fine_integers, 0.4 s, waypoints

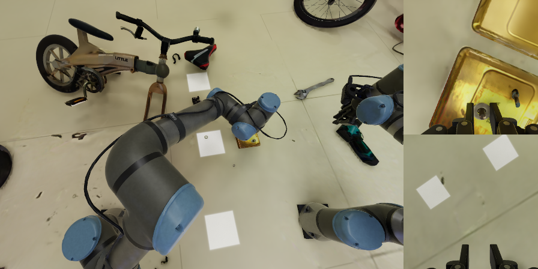R 421 -548 180, -1 0 -100, 91 -42 -1, 26. L 410 -178 28, 0 0 -100, 54 -84 0, 20. Camera 108 74 817, 37 -2 -93, -2 -100 1
42075,-54792,18017,-26439,-16900,83,2574,41029,-17750,2786,-30115,-8814,35,2015

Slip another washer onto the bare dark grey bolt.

42080,-54793,18019,-26437,-16902,82,2614,41078,-17821,2872,-30123,-8818,1,3260
